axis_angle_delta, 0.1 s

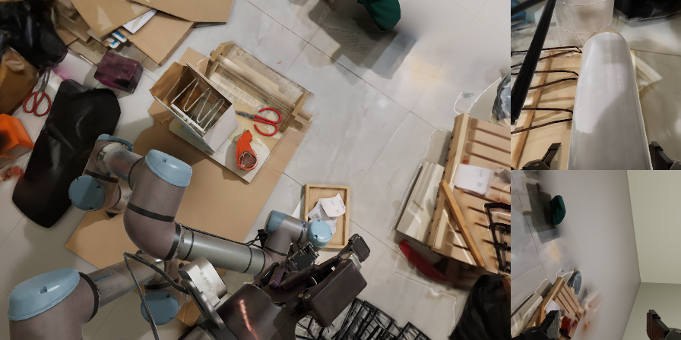R 500 -202 842, 89 1 -46, 46 -6 88, 87. L 402 -384 60, -48 -28 -83, -51 86 1, 87. Camera 453 -96 1204, 5 7 -100, 82 -57 0

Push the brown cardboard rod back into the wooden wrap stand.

right position: 0.0 0.0 0.0; gripper: 8.8
left position: 1.9 1.1 3.6; rotation: -0.81 -0.54 0.20 0.1; gripper: 8.8
